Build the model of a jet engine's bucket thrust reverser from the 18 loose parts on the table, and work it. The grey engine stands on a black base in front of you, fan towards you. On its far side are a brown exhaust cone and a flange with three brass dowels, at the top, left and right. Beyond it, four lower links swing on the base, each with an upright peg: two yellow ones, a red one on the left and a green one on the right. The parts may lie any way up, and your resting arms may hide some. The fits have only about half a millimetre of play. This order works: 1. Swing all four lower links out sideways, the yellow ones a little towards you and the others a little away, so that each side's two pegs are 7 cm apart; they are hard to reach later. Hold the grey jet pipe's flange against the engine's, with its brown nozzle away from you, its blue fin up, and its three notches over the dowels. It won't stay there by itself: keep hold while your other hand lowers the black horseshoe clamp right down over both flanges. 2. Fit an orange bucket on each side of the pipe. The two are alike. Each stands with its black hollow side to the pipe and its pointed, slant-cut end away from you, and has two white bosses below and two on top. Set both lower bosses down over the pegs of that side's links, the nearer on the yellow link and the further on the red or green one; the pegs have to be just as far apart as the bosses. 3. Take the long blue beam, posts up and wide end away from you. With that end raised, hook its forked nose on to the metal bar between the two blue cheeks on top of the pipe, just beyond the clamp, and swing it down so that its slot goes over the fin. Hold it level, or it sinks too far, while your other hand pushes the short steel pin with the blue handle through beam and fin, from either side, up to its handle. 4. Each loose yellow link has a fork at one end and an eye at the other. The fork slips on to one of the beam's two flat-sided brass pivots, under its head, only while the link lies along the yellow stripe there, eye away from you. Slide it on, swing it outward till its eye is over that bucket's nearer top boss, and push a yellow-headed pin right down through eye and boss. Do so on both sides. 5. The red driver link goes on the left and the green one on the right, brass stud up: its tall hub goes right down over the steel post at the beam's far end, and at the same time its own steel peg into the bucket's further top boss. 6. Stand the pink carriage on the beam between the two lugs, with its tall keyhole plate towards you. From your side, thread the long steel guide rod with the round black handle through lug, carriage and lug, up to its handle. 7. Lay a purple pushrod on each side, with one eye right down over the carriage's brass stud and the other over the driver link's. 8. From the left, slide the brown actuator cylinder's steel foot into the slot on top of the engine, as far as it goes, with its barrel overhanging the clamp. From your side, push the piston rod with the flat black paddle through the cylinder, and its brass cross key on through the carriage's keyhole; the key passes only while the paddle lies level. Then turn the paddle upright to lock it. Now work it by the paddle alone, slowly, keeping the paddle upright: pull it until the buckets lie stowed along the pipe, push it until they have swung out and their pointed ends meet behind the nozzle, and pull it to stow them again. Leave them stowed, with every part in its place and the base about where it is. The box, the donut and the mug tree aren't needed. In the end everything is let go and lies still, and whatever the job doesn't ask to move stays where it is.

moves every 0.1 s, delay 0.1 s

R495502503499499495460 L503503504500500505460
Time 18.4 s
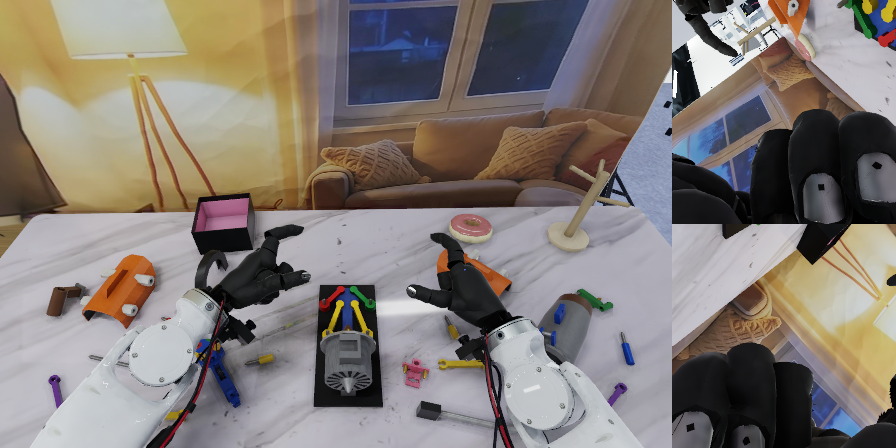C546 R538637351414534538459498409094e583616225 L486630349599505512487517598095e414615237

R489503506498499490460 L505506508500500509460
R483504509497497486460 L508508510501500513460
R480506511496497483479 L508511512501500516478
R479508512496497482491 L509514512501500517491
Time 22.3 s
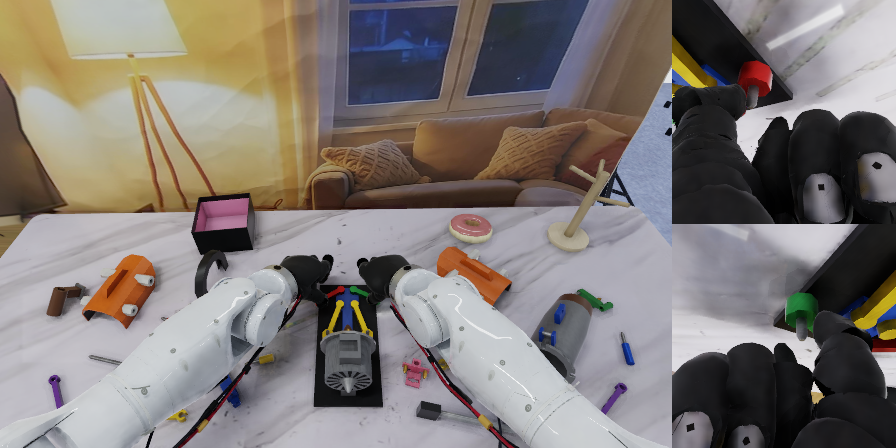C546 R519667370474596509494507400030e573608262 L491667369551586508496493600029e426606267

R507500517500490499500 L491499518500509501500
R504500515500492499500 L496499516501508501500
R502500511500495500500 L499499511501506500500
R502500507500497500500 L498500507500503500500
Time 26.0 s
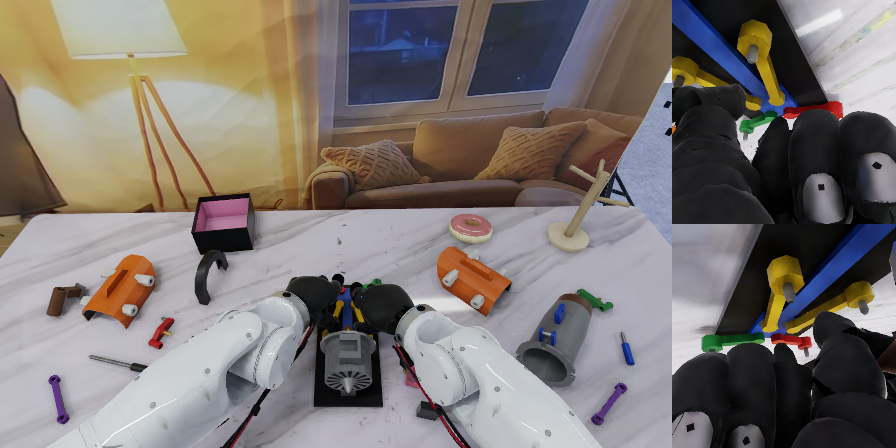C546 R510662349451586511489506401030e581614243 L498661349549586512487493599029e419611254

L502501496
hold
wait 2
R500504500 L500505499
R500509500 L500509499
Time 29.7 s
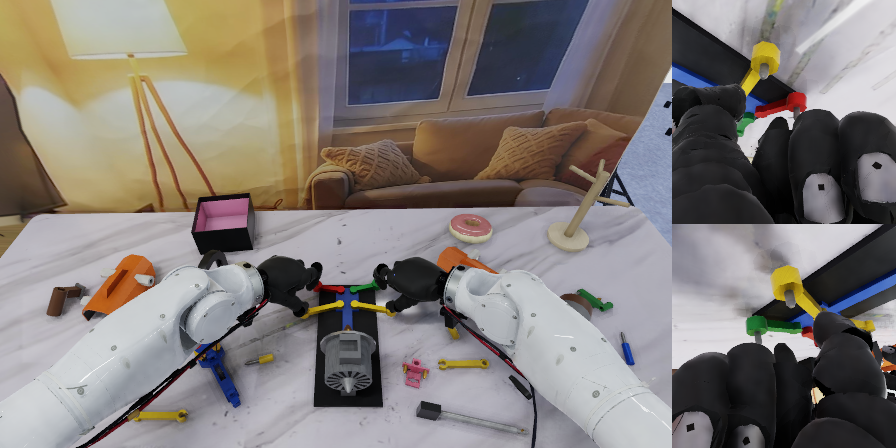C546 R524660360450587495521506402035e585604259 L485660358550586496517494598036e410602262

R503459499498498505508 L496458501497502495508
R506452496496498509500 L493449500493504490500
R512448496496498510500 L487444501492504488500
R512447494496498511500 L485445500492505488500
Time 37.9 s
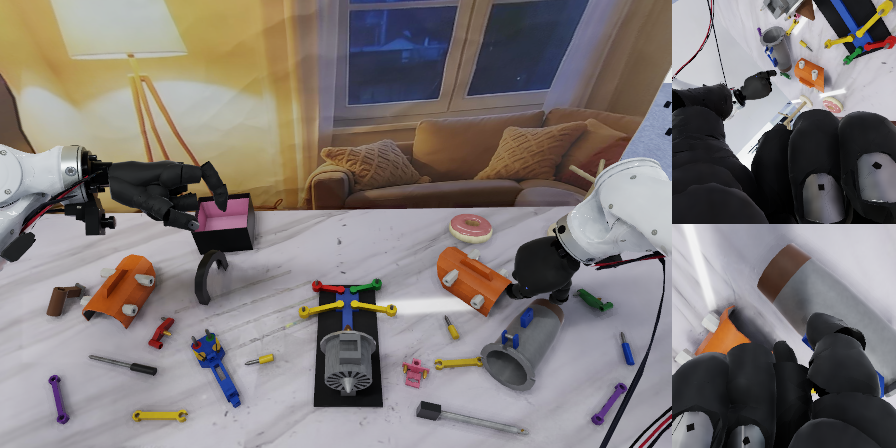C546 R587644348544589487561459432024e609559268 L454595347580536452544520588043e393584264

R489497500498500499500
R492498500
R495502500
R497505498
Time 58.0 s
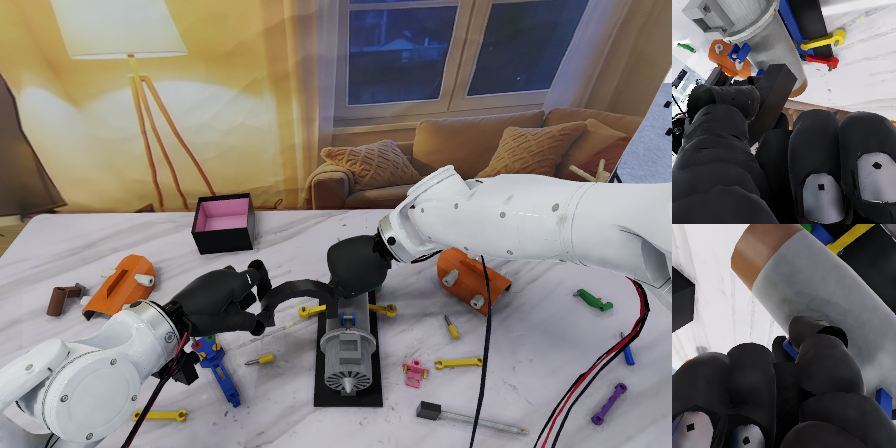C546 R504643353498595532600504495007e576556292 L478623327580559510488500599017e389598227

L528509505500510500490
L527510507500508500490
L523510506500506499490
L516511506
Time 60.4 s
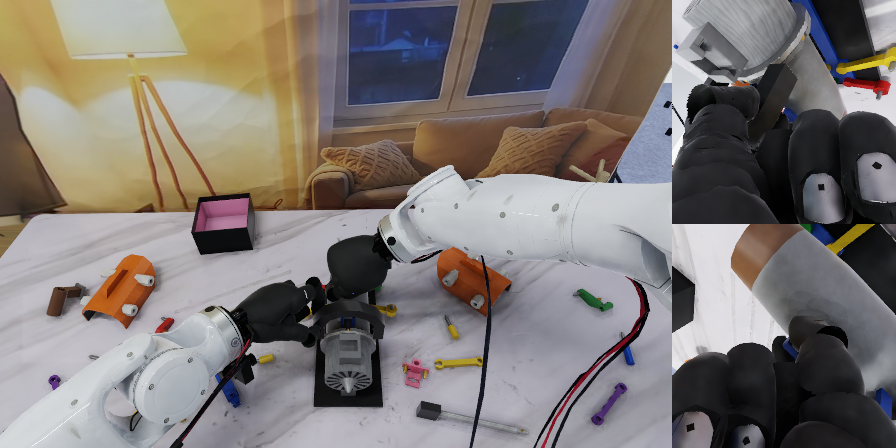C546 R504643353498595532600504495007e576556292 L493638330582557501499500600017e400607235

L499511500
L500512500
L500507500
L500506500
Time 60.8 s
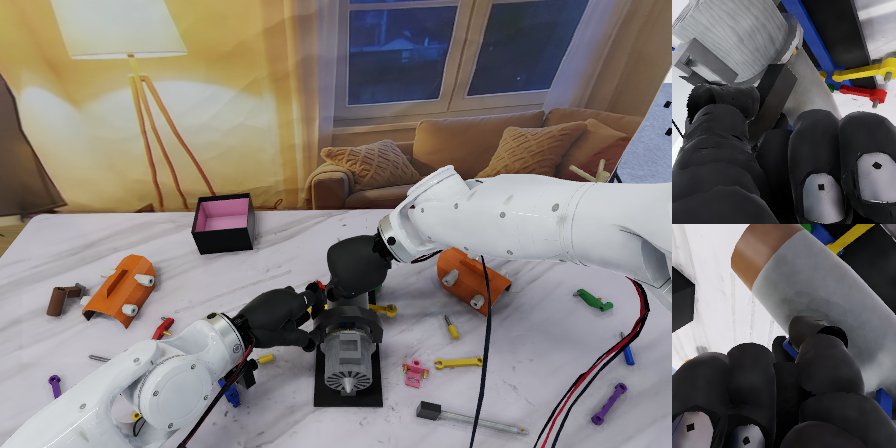C546 R504643353498595532600504495007e576556292 L492641330582557501499500600017e400607235

L500507500
L500509500
L500505500
L500505500
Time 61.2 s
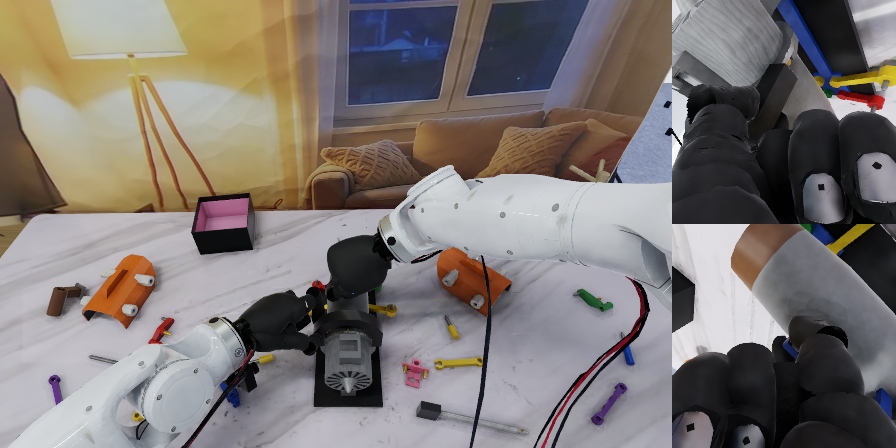C546 R504643353498595532600504495007e576556292 L492644330582557501499500600017e401608235

L500506500
L500506500
L500503500
hold
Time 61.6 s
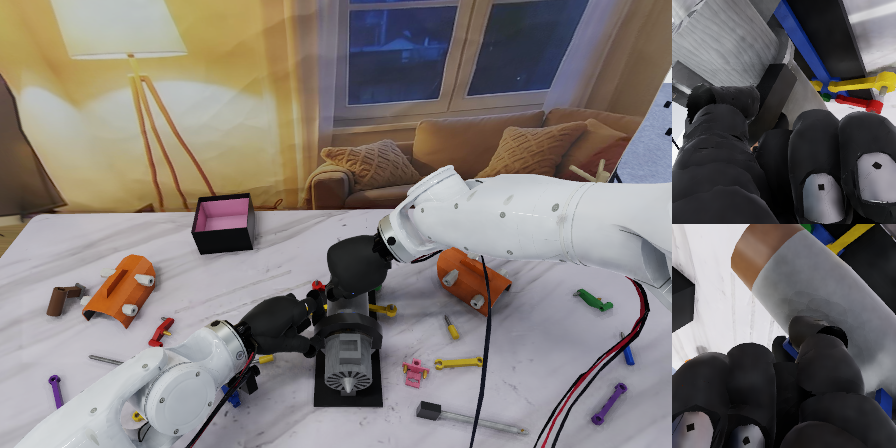C546 R504643353498595532600504495007e576556292 L492646330582557501499500600017e402608235

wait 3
L500501500501500499490
L502501500501500502490
L503502500500500506490
L503501500500501504490
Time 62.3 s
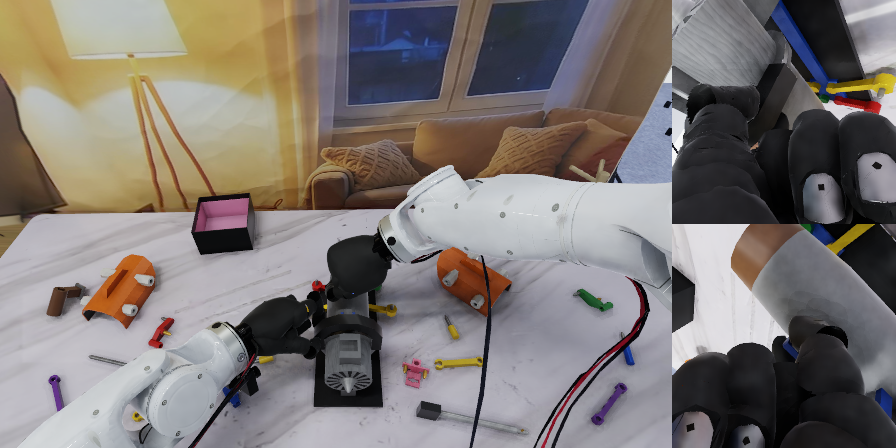C546 R504643353498595532600504495007e576556292 L493647330580561501498500600017e402608235

L502502500
L501504500500500498490
L500505500500500497490
L499506500500500496490
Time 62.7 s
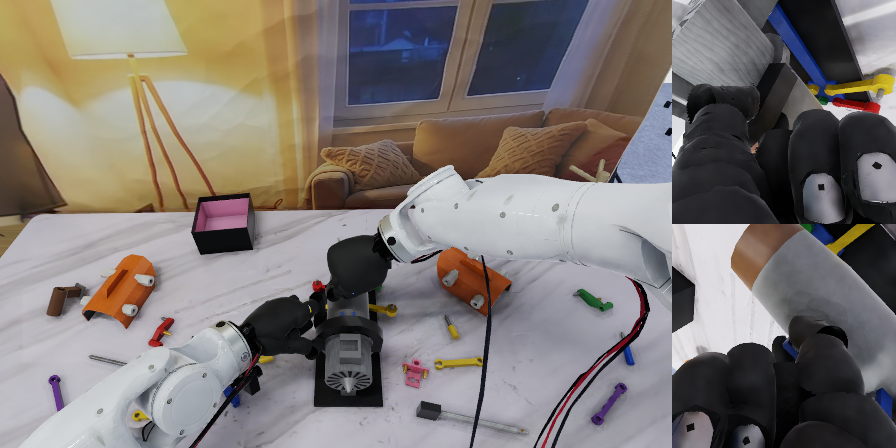C546 R504643354498595532600504495007e576556292 L493647330580560501499499600017e402608235

L498506499500500496490
L498506499
L499505498499500500490
L499504499
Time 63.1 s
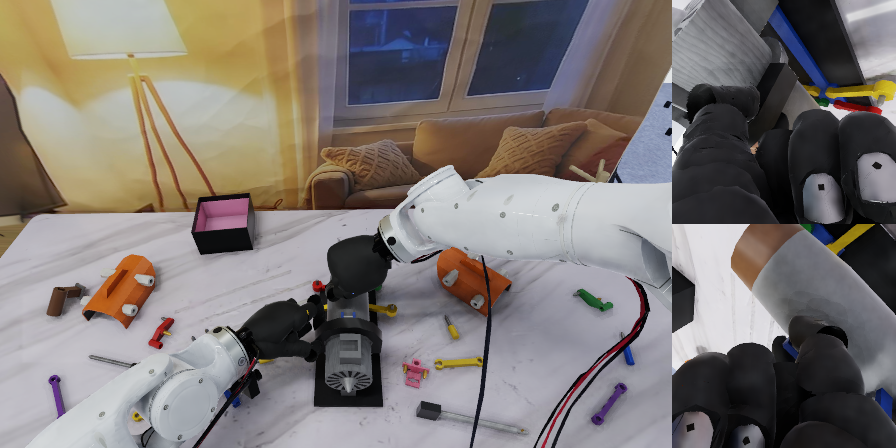C546 R504643354498595532600504495007e576556292 L493649330582557501499499600017e402609235

L499503499
L499503499
L499502499
L499502499
L499502499
L499502499
L499502499
L499502499
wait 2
L500501500
L501500500
L500500500500500500517
L499500500500500500517
L498502500500500500513
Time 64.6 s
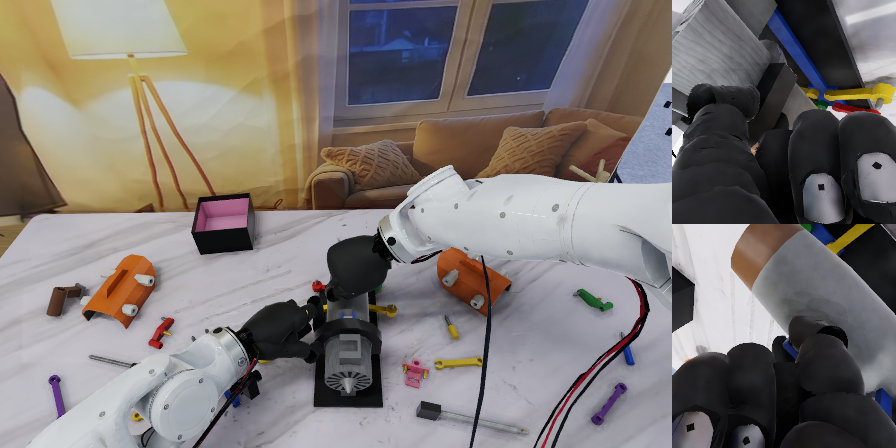C546 R504643353498595532600504495007e576556292 L492650330582557500499500600021e402609234

L498500501
L497494502
L496489502
L494483503
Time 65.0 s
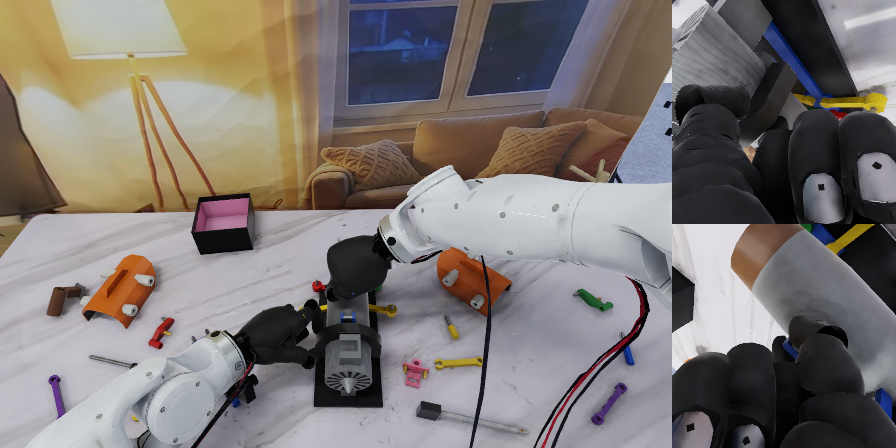C546 R504643353498595532600504495007e576556292 L491651329582558500500501600027e401608234

L492481503
L496478503503503502500
L501476503504507504500
L504468503506511506500
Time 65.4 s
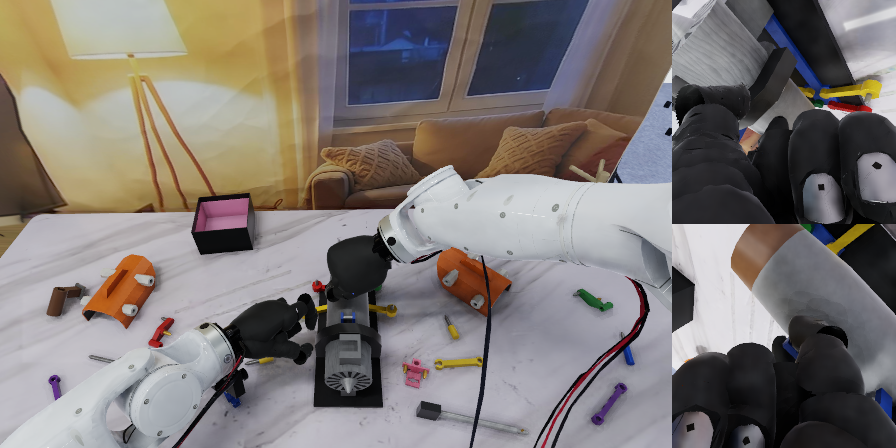C546 R504643353498595532600504495007e576556292 L489646328580560497503501600027e398606235

L505464503507514508500
L507461503508515509500
L509461503508515509500
L515464500508515509500
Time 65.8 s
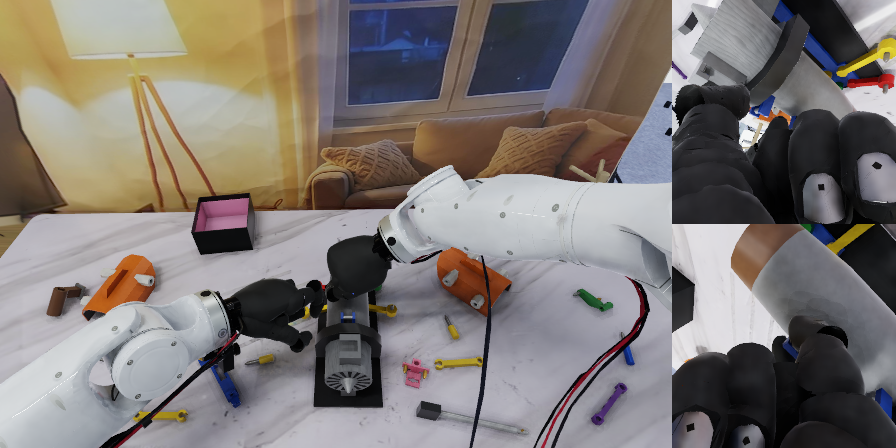C546 R504643353498595532600504495007e576556292 L490635328570570486523496597027e395601242

L519467498508515509500
L522484496507515508500
L523500496507515507500
L517511497504510505500
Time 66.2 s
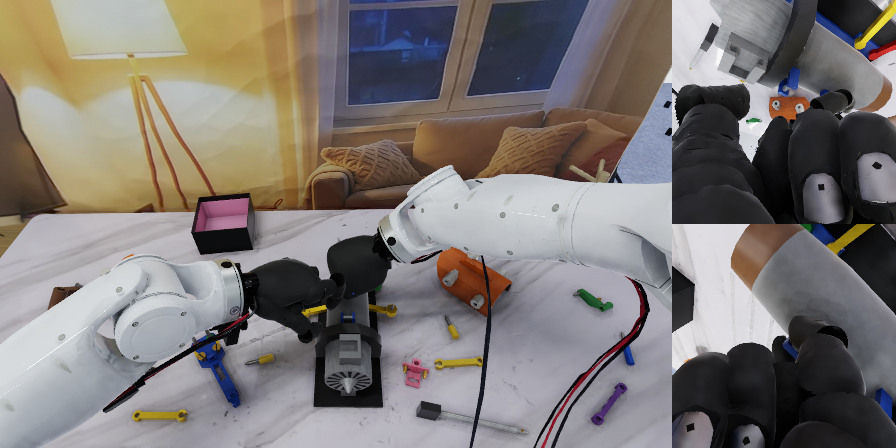C546 R504643353498595532600504495007e576556292 L497629325554582478547493588027e397599251

L512512499503506502500
L507509501502503500500
L505504501
L503503502
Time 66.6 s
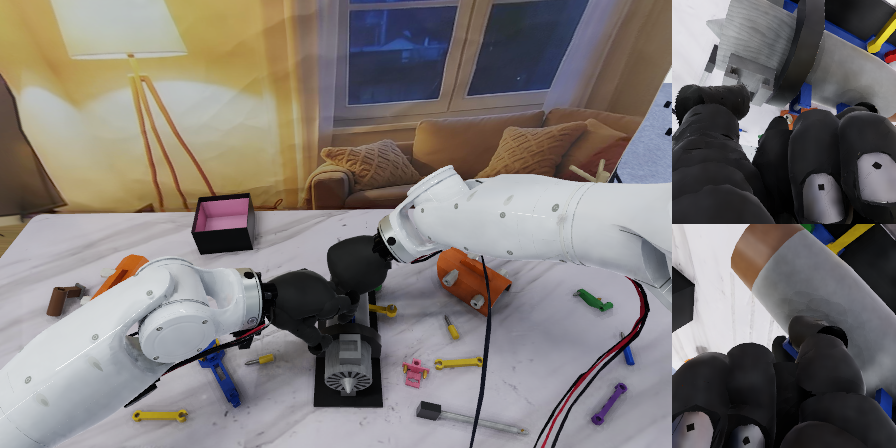C546 R504643353498595532600504495007e576556292 L499635325550583477551493586027e399600253

L503505501
L503507500500500500500
L502506499
L502505499
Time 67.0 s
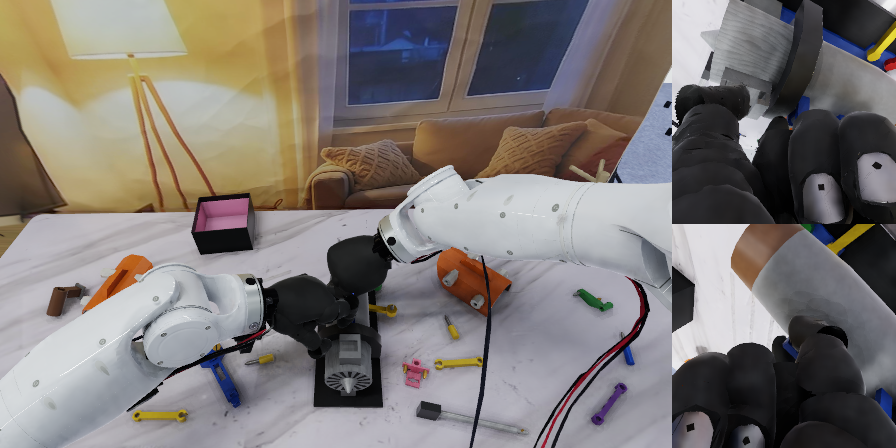C546 R504643353498595532600504495007e576556292 L499638325549584477551494586027e400601253

L502505499500500499500
L502503500
L502504500
L502507499
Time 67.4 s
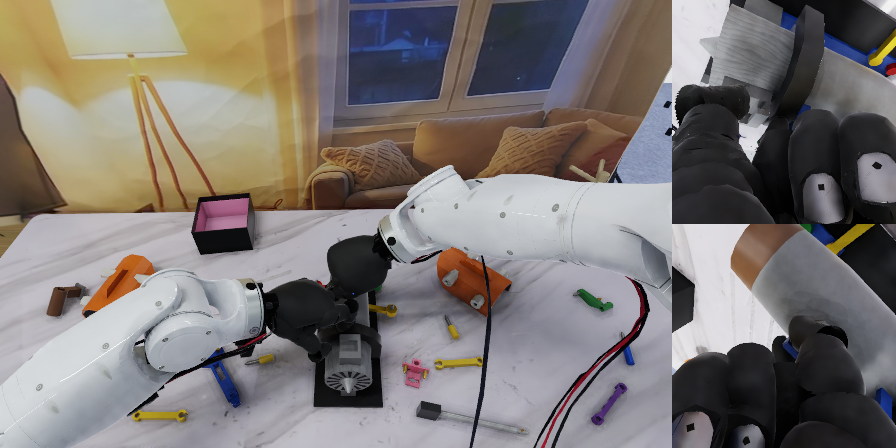C546 R504643353498595532600504495007e576556292 L499640324550583477551493586027e400601252

L502508499
L501510498
L500512498498500502500
L499511497
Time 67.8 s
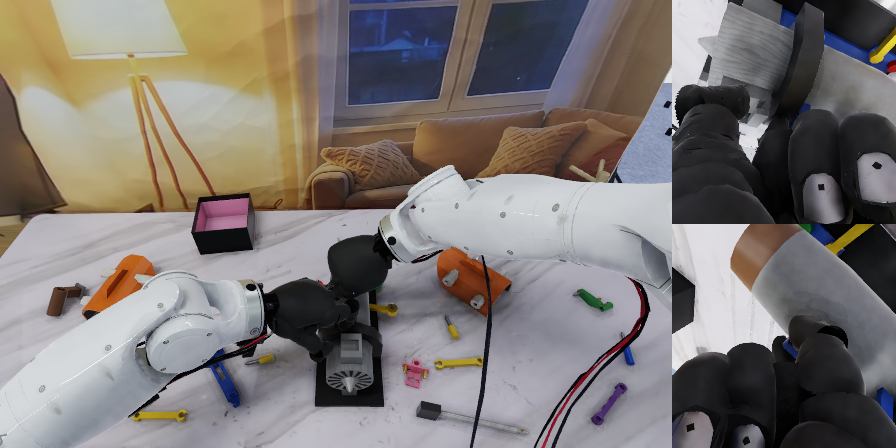C546 R504643354498595532600504495007e576556292 L500640325551583477551492586027e400601252

L499511497
R499500499 L499511497
L499511497
L499511497
L498511497
L498511497
L499511497
L499511497
L498511497
L498511497
L498511497
L499511497
L499511497
L498511497
L499505498499500501500
L501498500500500500500
L501490500
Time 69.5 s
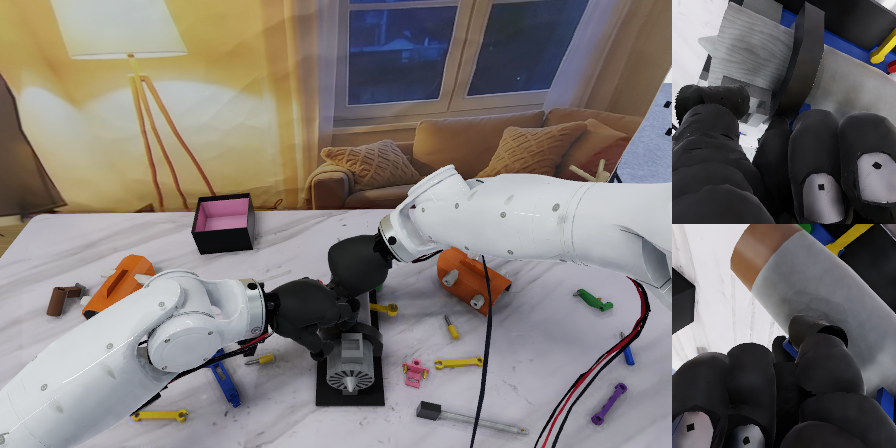C546 R504643354498595532600504495007e576556292 L500640325551583477551492586027e400601252

L501481499
L501477501
L502476504
L502484503
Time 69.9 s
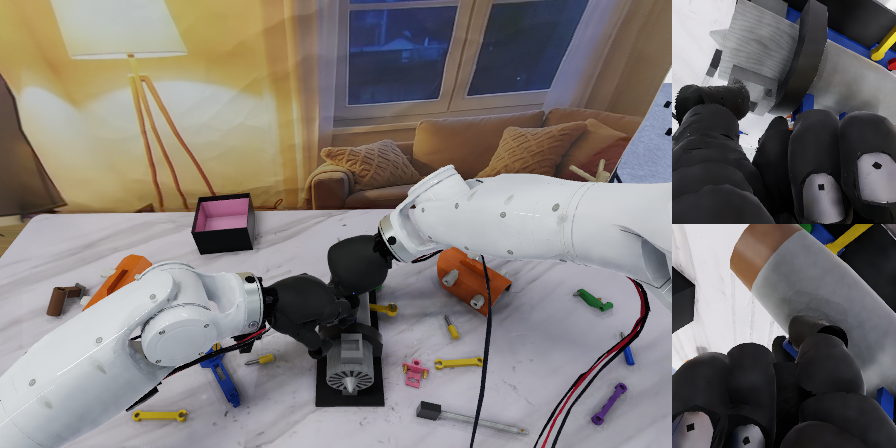C546 R504643354498595532600504495007e576556292 L499636324550583476551494586027e400600253

L503490503
L502494502
L502494502
L502494502
L503494502
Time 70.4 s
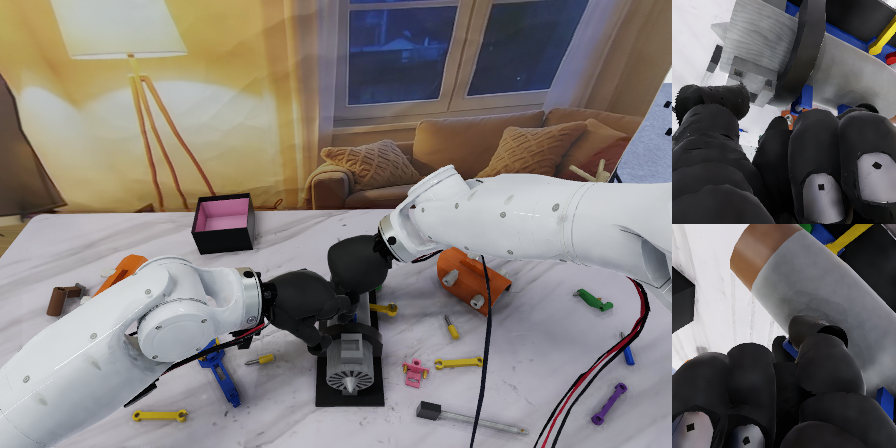C546 R504643354498595532600504495007e576556292 L499634324550583476551494586027e399600253

L502495502
L502497501
L501498501
hold
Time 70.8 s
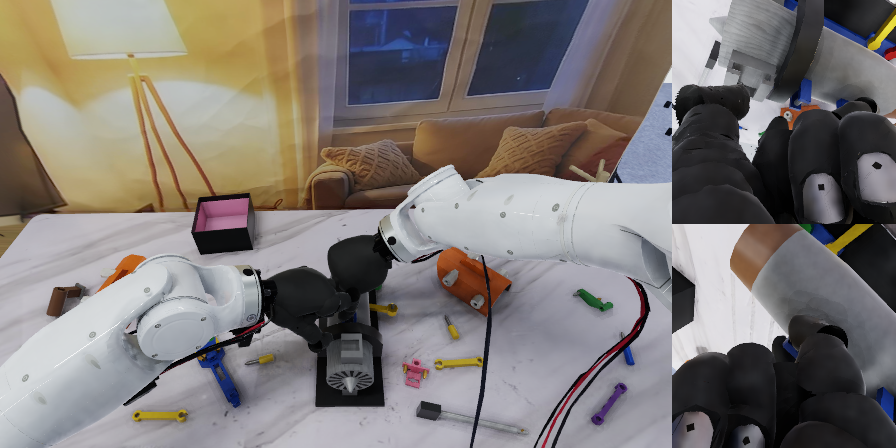C546 R504643354498595532600504495007e576556292 L500633325551583477551493586027e399600253

hold
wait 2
R500500500500500500517
R500499501500500500517
R500497503500500500509
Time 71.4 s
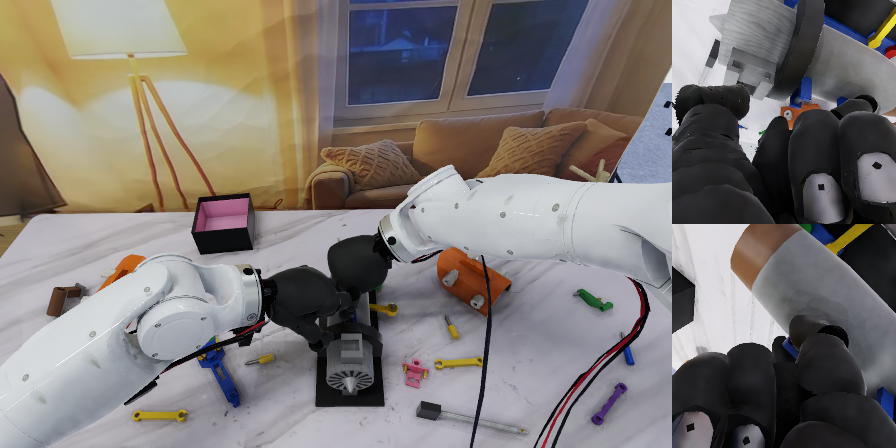C546 R504643353498595532600504496012e576555292 L500632325551583477551493586027e399600253

R503496506
R503493504
R503491502
R503488500
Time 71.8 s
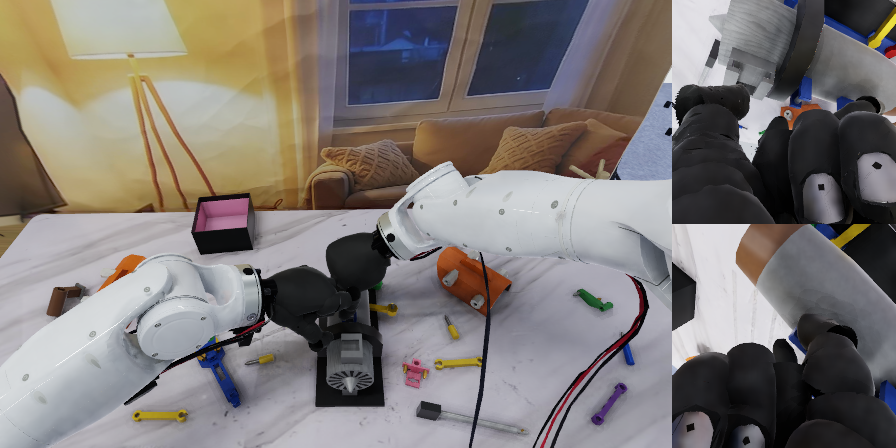C546 R503641353497595531600504496017e576555292 L500632325551583477551493586027e399600253

R504486499
R504482497
R503478496
R512476504502502501508 L490502498503502504507
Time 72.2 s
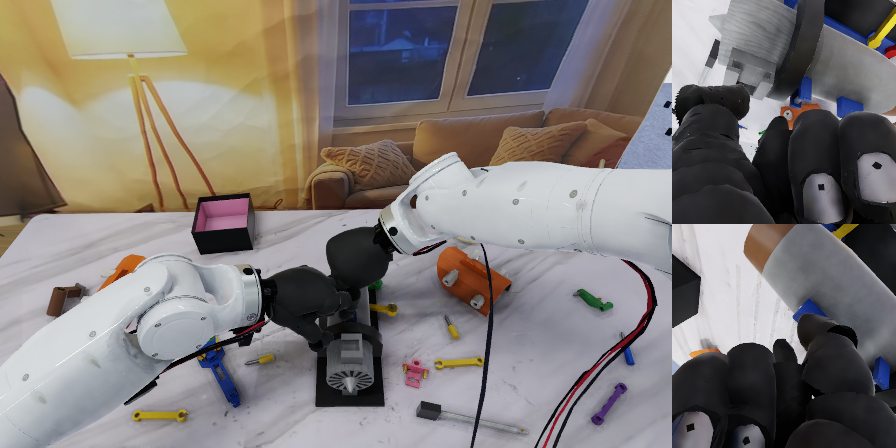C546 R504634351497595531600504496017e581551290 L500632325551583477551493586027e398599253

R523476512503505502508 L480503497506504508507
R532479515503508503505 L470506496508505511500
R534480512503509505500 L466509495509505512500
R526487508503507504500 L474508495506504509500
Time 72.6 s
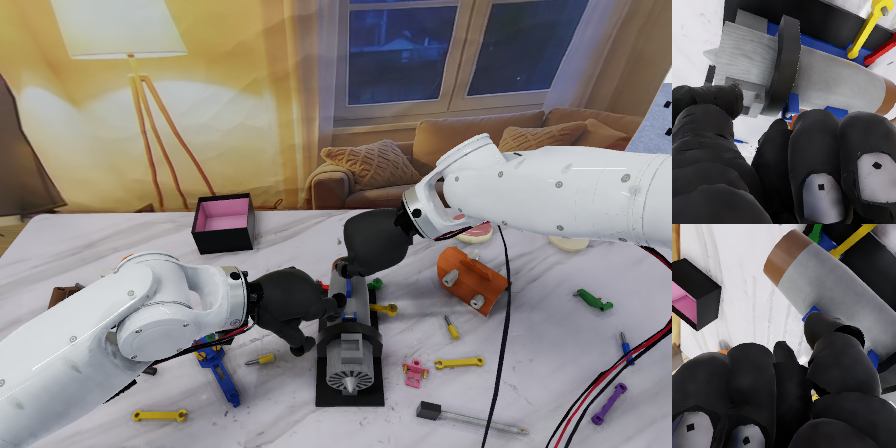C546 R514626355495594534599509488023e589547286 L490634324538591484558490581033e394596251

R522491506502509507500 L475510494506504510500
R520491504501511511500 L470512494508506512500
R520496504501509508500 L475511494506505509500
R519497502501509508500 L475513494506504509500
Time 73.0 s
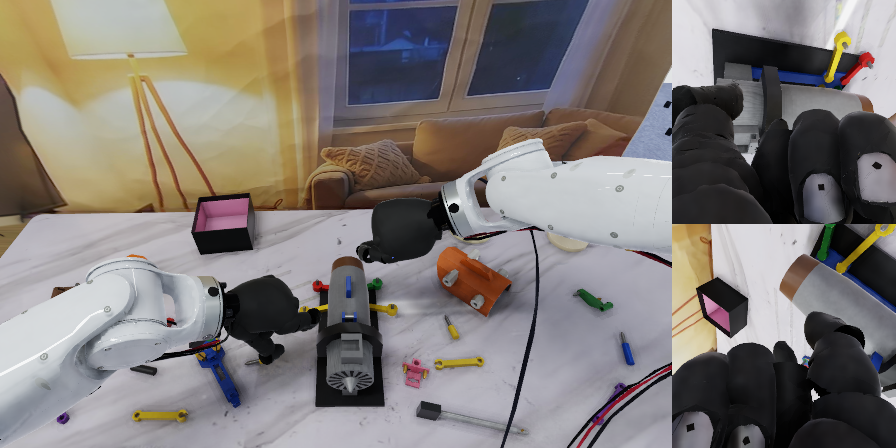C546 R520622356489592537595520477023e597548281 L481637323526596490564491577033e389591248

R522495502501511510500 L470516493508505512500
R521498502500509508500e519511483 L475514494506504510500
R521498501500509508500e518512482 L477515494506505509500
R524496501501512510500 L473519494508506512500
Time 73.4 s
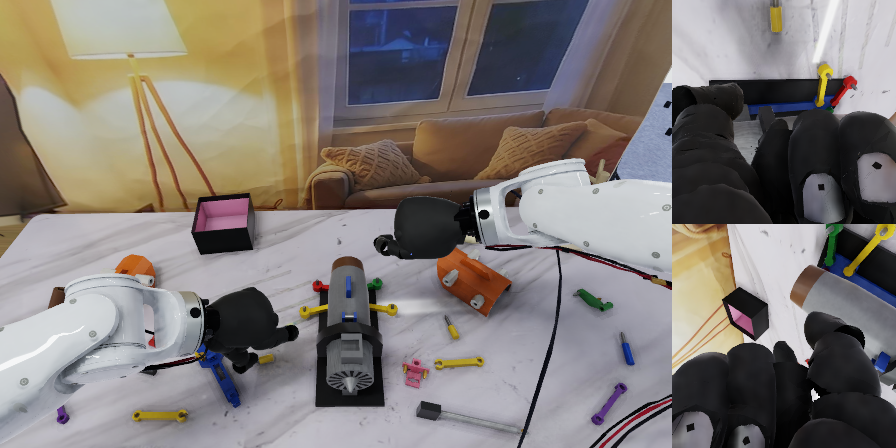C546 R527620357481590540588534465023e605551274 L470642322511599501570491570033e384587244

R522499501501510507500 L477517493505504510500
R522500500500510507500 L480518492505504509500
R525497500501513509500 L475522494508506512500
R524500500501511506500 L479520493505504509500
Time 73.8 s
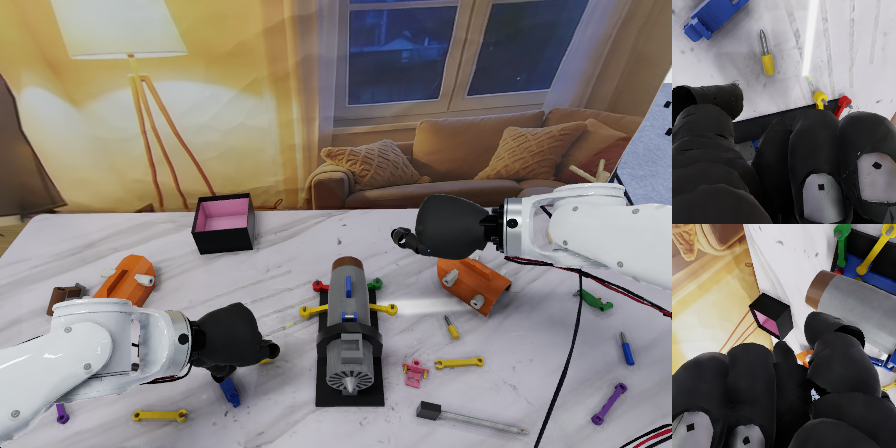C546 R536618357477586545576545453023e611554267 L460649320496599513576495564033e381584241

R523501498500510506500 L482522494505504508500
R527499499501513508500 L479528496507505511500
R524502499500511506500 L484524494504503508500
R526502497500511506500 L490523496500501503500
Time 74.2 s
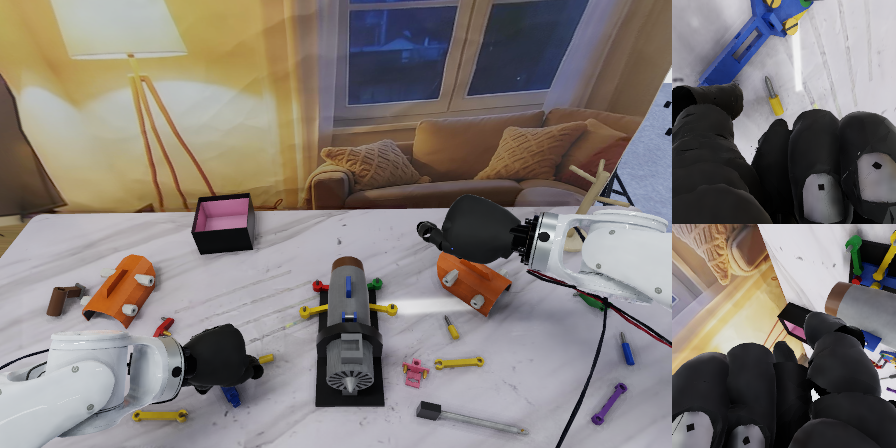C546 R543617357476584549564552444023e615555260 L454657320486597521580499560033e380583239

R532500498501515508500 L491526500
R540503496500518507500 L494519499
R539504494500517506500 L498508497
R526503496500511503500 L500501499
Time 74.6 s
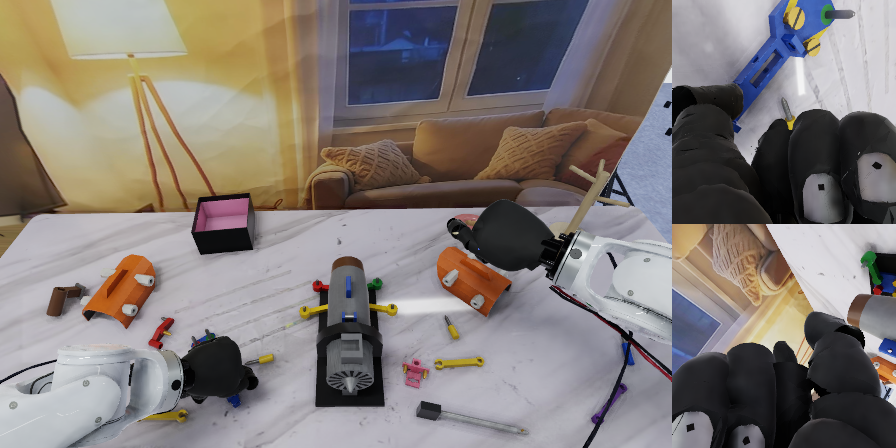C546 R555617356478580555545559433023e619556252 L451664319484597521580500560033e381584239

R526504495500511503500
R533503495500515505500
R528505495500512503500
R525507495499511504500
